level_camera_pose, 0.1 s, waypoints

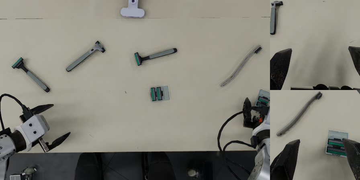R 335 793 114, 12 55 83, 99 3 -17, 61. L -208 783 66, 68 57 46, 51 8 -85, 82. Camera 852, 0 98 19, 100 0 0
R584698278512555583599503483061 L448696266568557546551508415082

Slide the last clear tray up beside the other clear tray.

R593696277532549581593501463061
